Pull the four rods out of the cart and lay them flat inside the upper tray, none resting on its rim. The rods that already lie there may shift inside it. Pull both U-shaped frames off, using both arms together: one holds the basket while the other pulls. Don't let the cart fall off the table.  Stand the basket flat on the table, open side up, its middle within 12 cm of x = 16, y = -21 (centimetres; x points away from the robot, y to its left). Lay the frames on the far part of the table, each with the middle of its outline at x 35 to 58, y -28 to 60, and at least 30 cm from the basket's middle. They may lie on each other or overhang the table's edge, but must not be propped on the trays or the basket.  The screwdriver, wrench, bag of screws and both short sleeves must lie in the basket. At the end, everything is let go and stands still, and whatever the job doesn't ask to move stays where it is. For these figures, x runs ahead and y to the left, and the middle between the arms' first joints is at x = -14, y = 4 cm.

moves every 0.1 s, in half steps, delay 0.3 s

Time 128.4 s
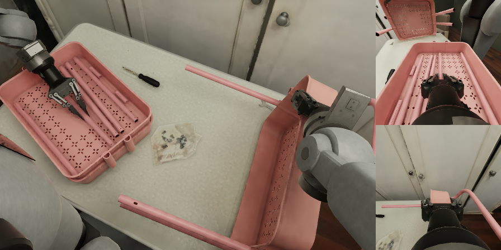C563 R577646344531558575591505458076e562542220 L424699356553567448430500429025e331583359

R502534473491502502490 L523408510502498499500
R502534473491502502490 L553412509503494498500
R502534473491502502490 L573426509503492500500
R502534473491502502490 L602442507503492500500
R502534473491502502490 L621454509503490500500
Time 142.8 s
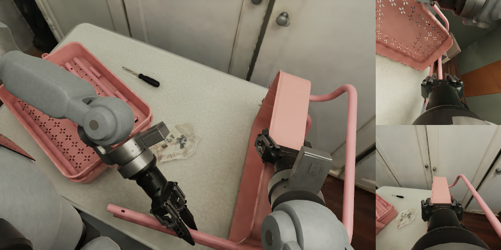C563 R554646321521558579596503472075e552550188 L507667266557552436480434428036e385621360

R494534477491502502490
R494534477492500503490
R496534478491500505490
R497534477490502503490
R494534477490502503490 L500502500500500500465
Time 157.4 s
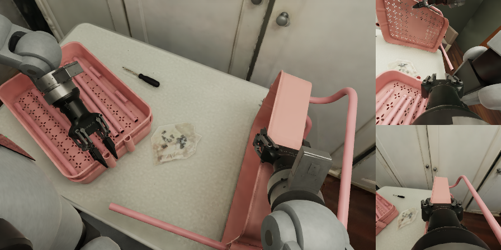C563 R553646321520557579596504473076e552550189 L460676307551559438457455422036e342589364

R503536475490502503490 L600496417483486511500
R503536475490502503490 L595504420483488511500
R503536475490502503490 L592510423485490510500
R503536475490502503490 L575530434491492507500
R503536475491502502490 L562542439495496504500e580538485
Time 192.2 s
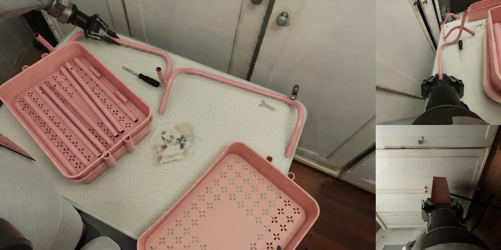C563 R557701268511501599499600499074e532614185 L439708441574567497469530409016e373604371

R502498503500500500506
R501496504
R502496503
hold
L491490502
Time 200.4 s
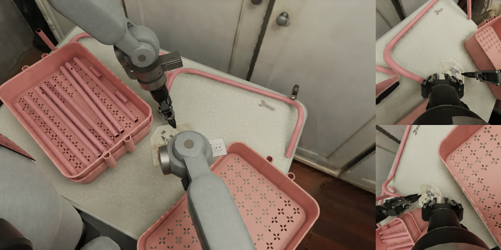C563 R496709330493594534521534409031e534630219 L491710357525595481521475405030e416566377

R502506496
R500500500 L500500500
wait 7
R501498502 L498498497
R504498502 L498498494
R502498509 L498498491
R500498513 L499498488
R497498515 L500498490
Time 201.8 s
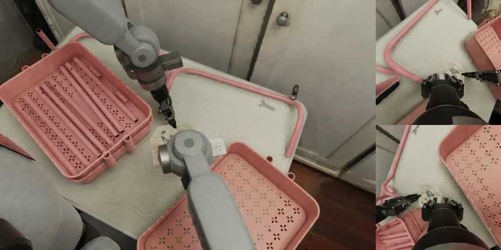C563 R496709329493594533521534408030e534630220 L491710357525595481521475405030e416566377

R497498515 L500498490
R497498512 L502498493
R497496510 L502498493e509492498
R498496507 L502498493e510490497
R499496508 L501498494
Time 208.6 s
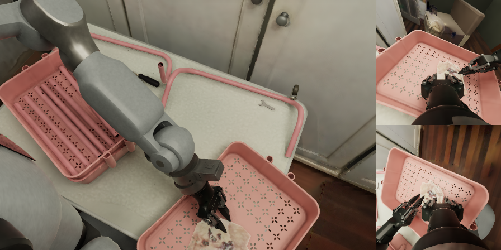C563 R520707257511594532472534410031e549568182 L529707278548578459461477411032e431603359

R502412529499496498500 L491416517501494502500
R513424566498494494500 L476420531503490500500
R521440585495492494500 L458432540504486502500
R530454619498490491500 L436452561504478505500
R536466634497488490500 L426460568504474505500e422464543
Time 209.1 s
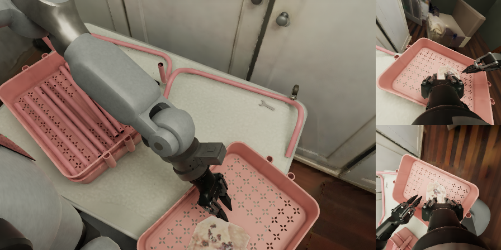C563 R521691258511595530474532409031e549557183 L528693283548579461465477409031e425598365

R537474644497490490500 L415472577505472506500e416460543
R541476646497490490500 L414472578505470506500
R538480646495490491500e495668591 L409476579505470506500
R544484644495490491500e496640615 L412472579505470506500
R539492640495490491500 L413472581505468506500
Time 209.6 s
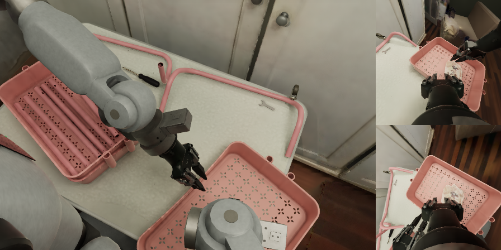C563 R529683284517596522485525404031e550582188 L511682302551583476488480403031e406591375

R542498635494490489500 L415472582507468505500
R538508633493490491500 L415474582505468506500
R541514630490490490500e509514645 L415474582505468506500
R539522627490490490500e508496643 L416480584507468505500
R546524627490490487500 L415488582505470506500
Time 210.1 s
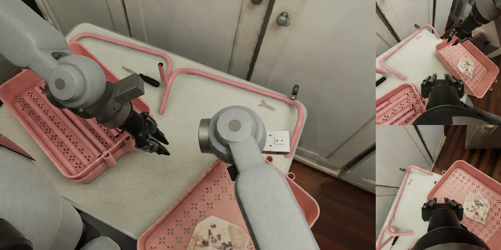C563 R540682322524596517498518402031e549612222 L485676325549587497521485404031e377584378

R545530625489490489500 L413502583505468506500
R542532625489490489500 L415508587505466506500e410494466
R543530624490490487500e468476632 L413520581506468508500e418502463
R541532620490490490500e460468633 L416528581506468508500
R539520589491494492500 L418538580505468506500
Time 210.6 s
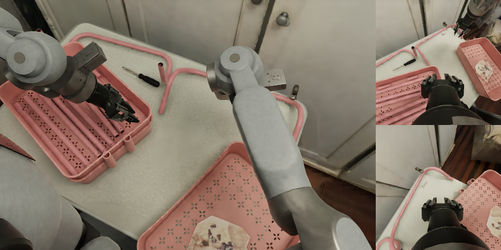C563 R549688351531595511508509401031e547614253 L465674345543589513546490412031e356578375

R527514557493498495500 L419546584506466508500
R514508527 L435540563503474508500
R505502509 L456528545504484505500e478508484
Re508484504 L476514524502492503500e486508488
Re510484503 L488504514
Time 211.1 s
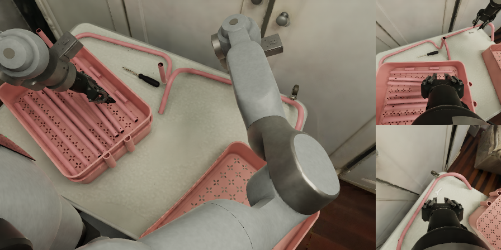C563 R556694373536593507515501401031e538609278 L445682364533591527569497428031e340577367

R508496501 L497500510
R504498499 L496502508
L496500508
L497500505
L497500505
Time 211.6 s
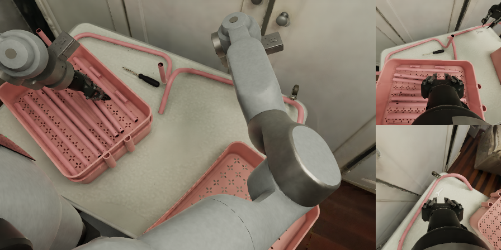C563 R557694374537593507515501401031e538607280 L441685368530591529573498431031e338578366

L498500504
hold
hold
hold
hold
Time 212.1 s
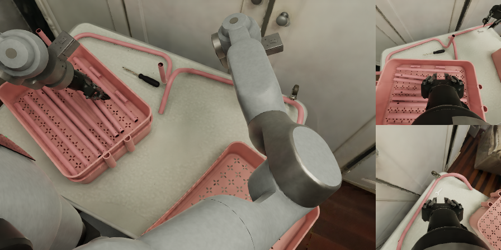C563 R556694374536593507515501401031e538607280 L441685368529591530573499432031e338578366

hold
R507510502500500500506 L505508506500500500540
R514520505500498500506 L510518510500500500540
R528540503499498498505 L524534517500504500530
R538556506 L531548524500506500511
R536560500497498500500 L528554526
R533554500 L523552526498504501500
R522540498 L515540516
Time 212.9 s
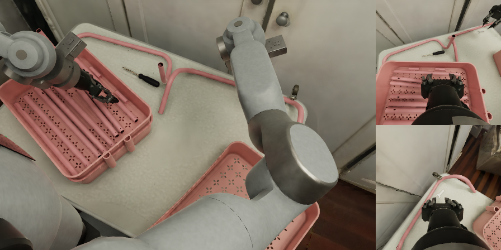C563 R561699376537593508517502401036e537607281 L445689371530591529572499430071e341580367

R511528494 L505528513e510522500
R503518498 L503516500e503516498
R500514497 L503504498
R498510497 L505500496
R498506497 L505500496
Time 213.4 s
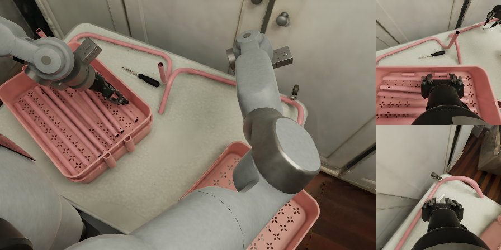C563 R567708377537593508517502401036e533609285 L449699376530591528570499429072e347585369

R496506498 L505500496
R496504498 L502500496
R494504499 L503500498
R494504499
R496504498
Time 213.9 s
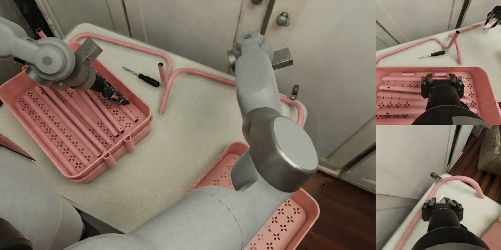C563 R568709377537593508517501401036e533609285 L449699376530591528570499429072e347586369

hold
hold
hold
hold
R502502499
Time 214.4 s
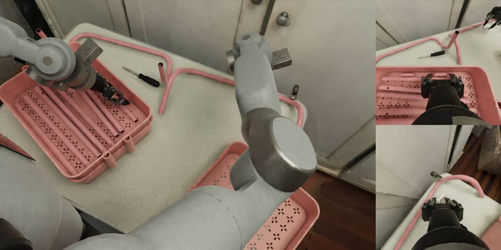C563 R567710376537593508517501402036e532609285 L449699376531591528570498429072e348586369

R500502500
R500504500
R498504501
R500500500
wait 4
R500502500500500500463 L499500498500500500460
R500504500500500500463 L499500498500500500460
R500502500500500500474 L500500500500500500460
R498500501500500500492 L500500500500500500460
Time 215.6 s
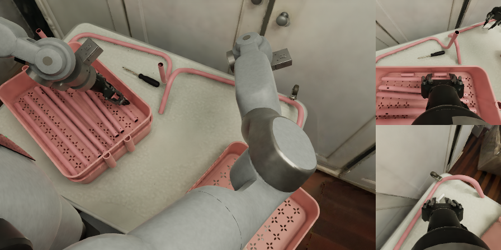C563 R567710376537593507517501402031e532609285 L449699376531591528570498429067e348586369

R498500501500500500492 L500500500500500500460
R498500501500500500492 L500500500500500500460
R496484501 L499484498
R496468501 L497468500
R498436497 L499436498
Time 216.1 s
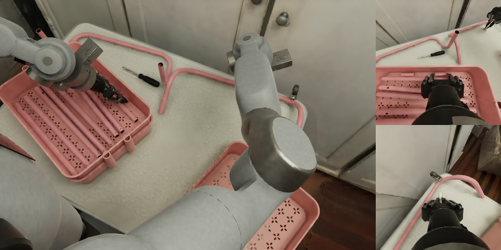C563 R567710376537593507517501402008e533609285 L449699376531591528570498429049e347586369

R500414490 L498414494
R498416468503502500492 L514414482502504496490
R495428445503504500492 L525426470503508495490
R499448412502506499492 L548450447502514493490e511514504
R498462390502506499492 L566466435503518490490e530530509
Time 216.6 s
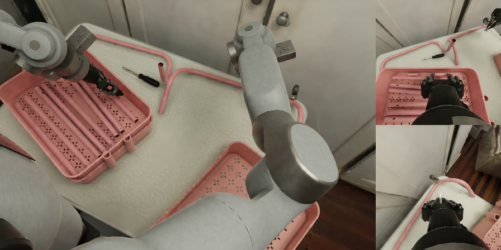C563 R566699373537593506517500401008e539607278 L449686375530591528570499429049e344582369

R497470376501506502492 L584486416501522489490
R497468373501506502492e552466385 L592494413503524488490
R498468374502508499492e546456387 L595500408503526488490
R503466374500506497492 L591504408503526490490e576564506
R500474373500506500492 L591506411503524490490e577568498
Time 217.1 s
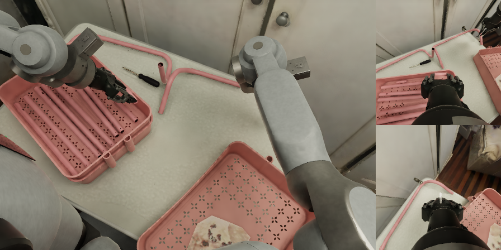C563 R566688347537593504510500400008e552604254 L465676360542587526559496419049e351586371

R497482370500508500492 L594506416503522488490
R498494372500508500492 L594508416504524489490
R498504374501508502492e502448392 L590514414504524489490
R501526388500508500492e498454410 L590518417504524489490e581552480
R503542401 L588522418503524490490e580550475
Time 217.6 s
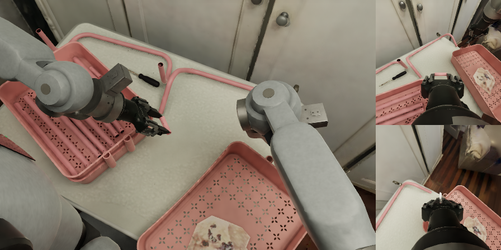C563 R567682314538593501503500400008e560595227 L490676336556581517538494408049e372601372

R502564425500504500492 L591522418504524489490
R506576439 L592522420505524491490
R508580465 L588528418504522492490
R512582480 L589528425504522489490
R508560494 L579540436505520491490
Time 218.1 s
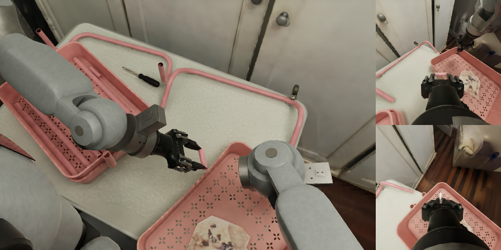C563 R567693290537593501498502400008e558588208 L515679313568574505514494401049e394611367

R505538493 L570550447505516493490
R504516502 L557566463503510495490e541534455
R503506500 L546578477503506498490e527540453
L528588493
L521584504
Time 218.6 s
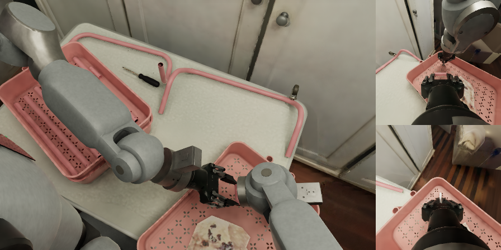C563 R568708287537593500497501400008e557592209 L537688292575566493493497400049e414617358

L507566509
L502544506e488526479
L502518503e486520485
L498508501
L502500506
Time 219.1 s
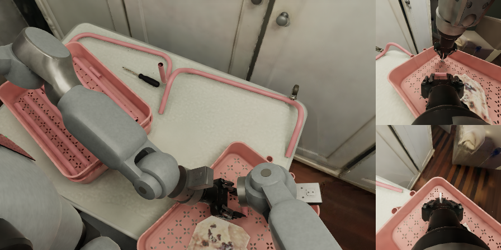C563 R568708287537593500497501400008e557593209 L542705291574566493492498400049e418624350

L501502504
L501502504
hold
hold
hold
R500500500500502500517 L500500500500502500524
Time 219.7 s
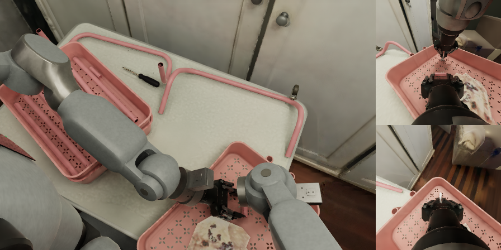C563 R568708287538593500497501400008e557593209 L542706291574567493493498400049e417626348

R500500500500502500517 L500500500500502500524
R498500501500500500514 L500500503500500500521
R497500500500500500505 L498502501500500500506
hold
hold
hold
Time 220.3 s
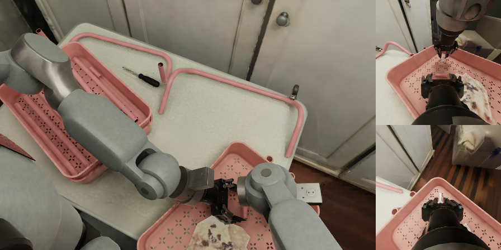C563 R569708287538593500496501400024e557592209 L542706291574567493492498400072e416626349

hold
R498482501 L496484501
R497466500 L493466501
R502428503 L486432501
R502404503 L478408502499498498500e470492523
R515388506 L464408516497494500500e455490527
R524388499 L449418522495492504500
R546386494 L432436543497490505500
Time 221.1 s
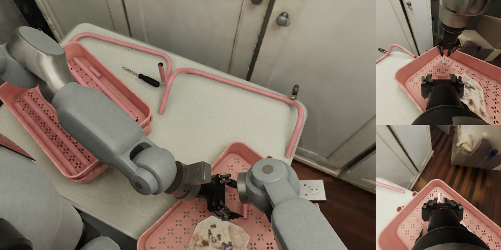C563 R568696286538593499496500400024e557587206 L539696294574567495494499400072e411623353

R557384491 L424444555495486504500
R567384491 L409460566497484505500
R568386490 L407464566495484507500e416464538
R555412492 L403472568496482508500e413458535
R543438494 L407472573498482507500
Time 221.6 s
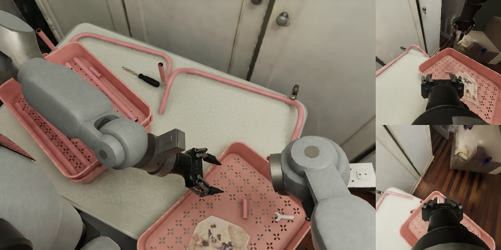C563 R576671284537593499497500400024e557577197 L522683306571571501505496400072e397620361

R519472495 L405480570495482507500
R512488499 L407482576495482507500
R504498499 L406488574496482508500
L407488576496482508500
L407490576496482508500
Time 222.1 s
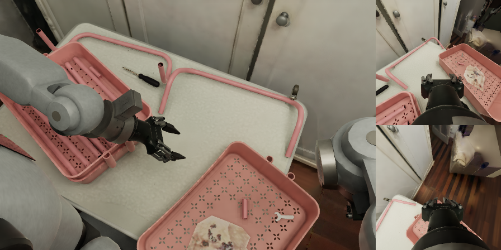C563 R585655282538593500497501400024e555571192 L496679327564577510523494403072e372609367

L406492578498480507500
L405494577498480507500
L405496577496482508500
L406498578496482508500
L405500582499480508500
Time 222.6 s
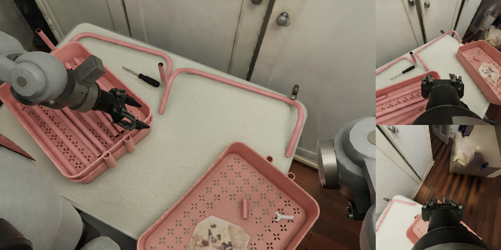C563 R586655282538593500497501400024e555571192 L470678348554582519540494409072e347594366

L403506581497480510500
L406510584496480508500
L404512588499480508500
L401516588497480510500
L405520582497480510500
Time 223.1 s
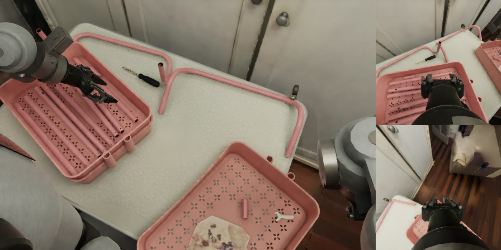C563 R586655282538593500496501400024e555571192 L443680370543587524557495418072e328577357

L403522586499480508500
L427516562498486507500
L446512545498488507500
L480504520
L495500509
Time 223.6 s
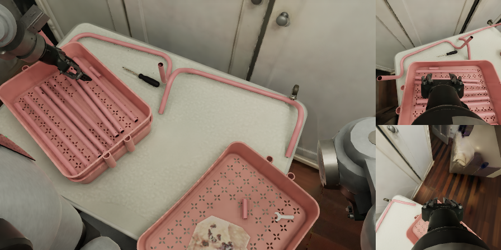C563 R586655282538593500496501400024e555571192 L421684389533590529569498428072e320569351

hold
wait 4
L508508504500502500500
L515516509
L523534520500504500500
L529548528500506500500
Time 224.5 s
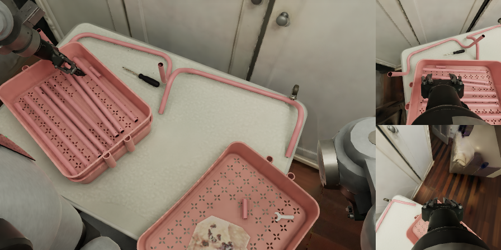C563 R586655282538593500496501400024e555571192 L416686393530591529572499431072e320568350

L524554527501506502500
L520552525
L514540517500502500500
L507528512
L496516508
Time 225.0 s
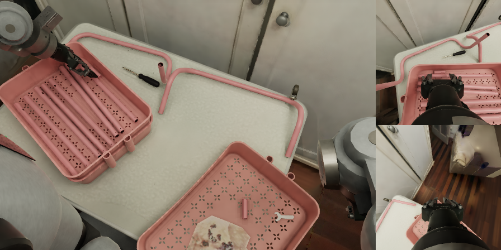C563 R586655282538593500496501400024e555571192 L423695398531591528569499427072e326575356

L499508498
L499504498
hold
L499502498501500502460
L499502498501500502460
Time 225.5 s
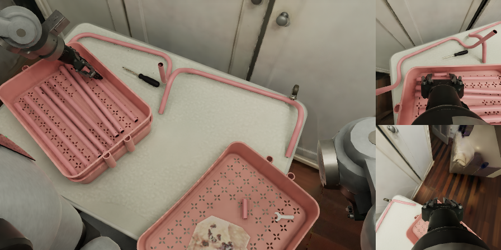C563 R586655282538593500496501400024e555571192 L425699400532591528568498427072e329579358

L502502496498500501460
L500502497498500501460
L499500498500500500460
L499500498500500500460
hold
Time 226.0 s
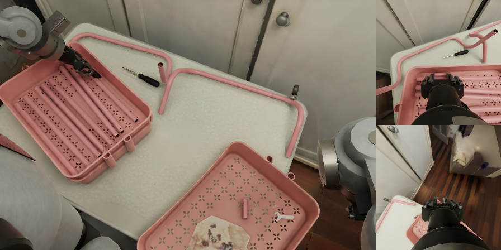C563 R586655282538593500496501400024e555571192 L425699400531591528568499427049e329579358

L497484500
L496468498
L498434501
L502410499
L513406490502502496490
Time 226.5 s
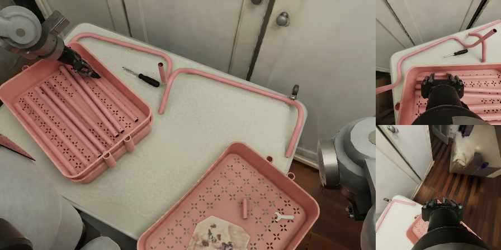C563 R586655282538593500496501400024e555571192 L424698399531591527568499427049e328578357

L522416480502506496490
L550446451502512496490
L577470432503516495490
L596488409499520493490
L597494406499522493490
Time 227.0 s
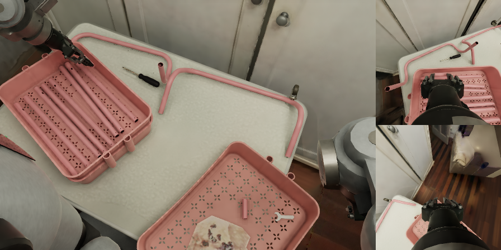C563 R586655282538593500496501400024e555571192 L426679396532591527567499426049e323572354

L597498404501522494490
L596496405501522494490
L597496404501522494490
L595498408502520493490
L594498403501520494490
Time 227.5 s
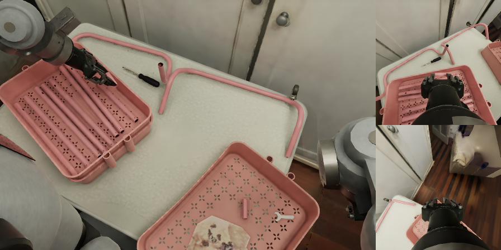C563 R586655282538593500496501400024e555571192 L451677372541589521551497414049e335581362

L594498406501520494490
L596500405501522494490
L592504410501522494490
L592506413501520494490
L591510416502520496490
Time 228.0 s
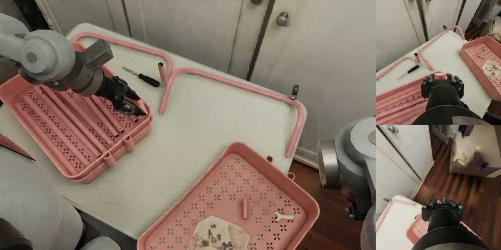C563 R586655282538593500496501400024e555571192 L476677347549586514533496406049e356595369

L591514416502520496490e615526507
L591516418503518495490e616518503
L592516420503518495490
L591518418502520496490
L591520421502520496490
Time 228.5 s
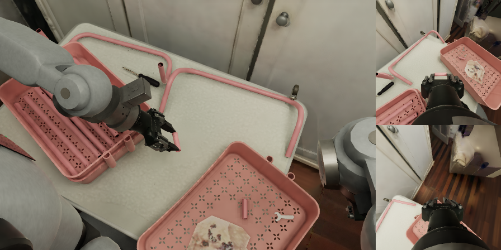C563 R586655282538593500496501400024e555571192 L498679325554584505516496401049e381606371

L592522423503518495490e610502475
L582534433502516496490e603494475
L575542446502514496490
L559560469503508498490
L549572475502504499490
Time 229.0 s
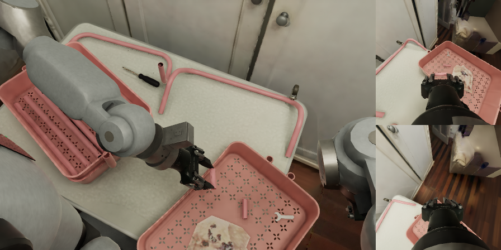C563 R586655282538593500496501400024e555571192 L523684299558581494495496400049e410611364

L529582492e540508474
L520582502e528508478
L510560513
L503540508
L505516503
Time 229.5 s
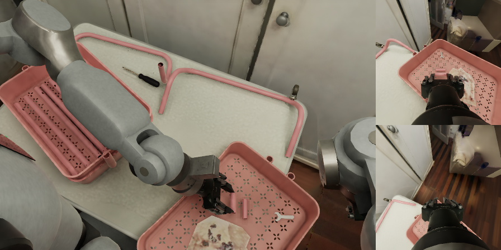C563 R586655282538593500496501400024e555571192 L533699292559580491490497401049e423613357

L504504502
L504498502
L504498502
L504498502
L504498502
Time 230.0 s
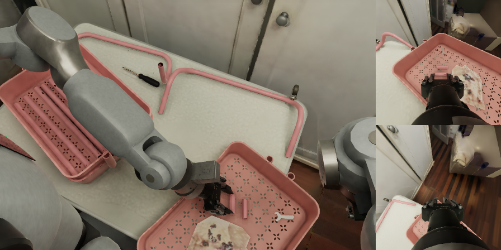C563 R586655282538593500496501400024e555571192 L534707293559581492491497400049e424615355

hold
hold
L501498502502500499514
L501498502502500499512
L499500498500502500510
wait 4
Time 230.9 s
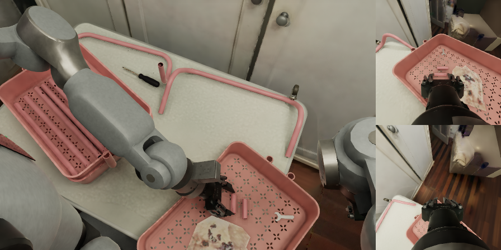C563 R586655282538593500496501400024e555571192 L534706293559580492491497400060e424614355

L497484500
L496468501
L491438505
L483416508
L474412523499502498500
L466422534499506498500
